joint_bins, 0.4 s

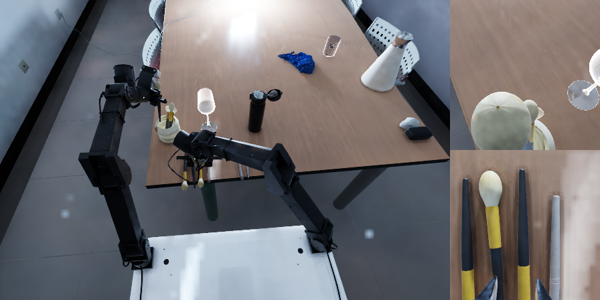R joints 55 132 117 -56 15 56, 334 99 71, 37 9 -92, -3 -99 -11, 27. L joints -1 117 121 -47 20 22, 547 241 245, 67 -36 -65, -50 -86 -4, 13. Camera -179 22 881, 57 -3 -82, -8 -100 -2

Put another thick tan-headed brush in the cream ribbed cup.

131 134 135 123 136 125 80 126 147 160 109 121 120 0
